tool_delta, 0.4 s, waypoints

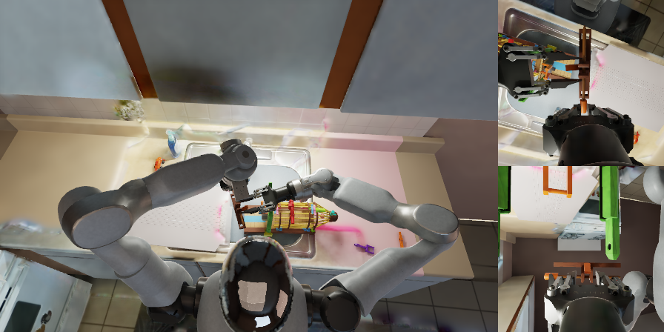R -16 936 405, -95 15 -26, 27 -1 -96, 38. L -47 924 468, -6 97 22, -96 0 -27, 13. Camera 1228, 1 85 52, 100 -1 0

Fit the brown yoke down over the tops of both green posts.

R500502511500500500501 L500500500500500500487
